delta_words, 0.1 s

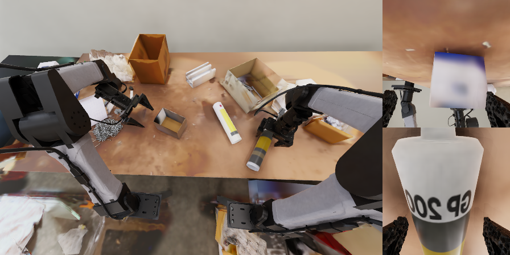R 318 520 184, -10 99 -14, 82 0 -58, 80. L -213 474 278, 65 73 -22, 31 2 95, 93. Camera 551, -2 90 43, 100 3 0

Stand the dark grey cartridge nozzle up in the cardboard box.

R down 9 away 2 tipaway 1 close 1 L left 30 up 22 near 25 tipaway 1 ccw 6 tipleft 4 open 1
